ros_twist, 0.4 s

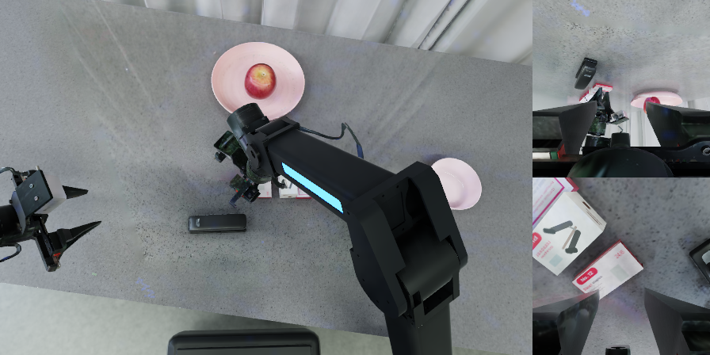R 382 -9 33, 9 10 -99, -78 63 -1, 44. L 285 279 150, 39 -66 -64, 86 52 -1, 60. Camera 150 7 715, 33 -6 -94, 0 -100 6

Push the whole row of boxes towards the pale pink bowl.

right_twist: {linear: {x: 0.001, y: 0.015, z: -0.002}, angular: {x: -0.14, y: 0.08, z: 0.66}}
right_gripper: {position: 0.045}
left_twist: {linear: {x: 0.000, y: 0.000, z: 0.000}, angular: {x: 0.00, y: 0.00, z: 0.00}}
left_gripper: {position: 0.060}
